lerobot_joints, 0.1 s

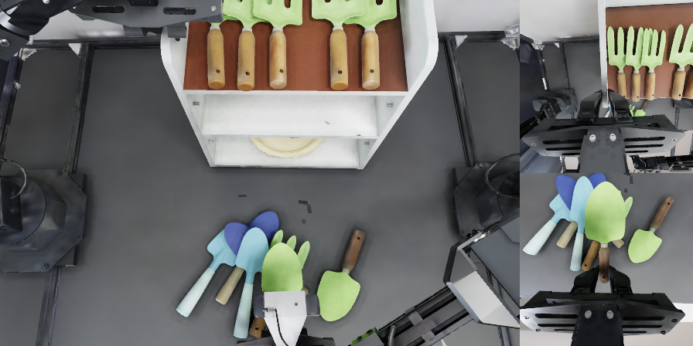R joints 33 41 -24 -18 86 124, -208 -22 54, 37 -1 -93, 2 -100 2, 19. L joints 13 8 -40 22 116 -64, 152 119 396, 34 1 -94, -3 -100 -3, 11. Camera -160 3 791, 31 2 -95, -1 -100 -2
{"right_j1.pos": 32.9, "right_j2.pos": 41.3, "right_j3.pos": -23.8, "right_j4.pos": -17.9, "right_j5.pos": 85.5, "right_j6.pos": 124.3, "right_grip.pos": 31, "left_j1.pos": 12.6, "left_j2.pos": 8.4, "left_j3.pos": -39.7, "left_j4.pos": 21.6, "left_j5.pos": 115.6, "left_j6.pos": -64.3, "left_grip.pos": 18}

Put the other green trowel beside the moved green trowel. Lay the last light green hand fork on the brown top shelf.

{"right_j1.pos": 33.0, "right_j2.pos": 38.7, "right_j3.pos": -25.2, "right_j4.pos": -17.8, "right_j5.pos": 88.0, "right_j6.pos": 123.5, "right_grip.pos": 0, "left_j1.pos": 12.6, "left_j2.pos": 8.4, "left_j3.pos": -39.7, "left_j4.pos": 21.6, "left_j5.pos": 115.6, "left_j6.pos": -64.3, "left_grip.pos": 0}
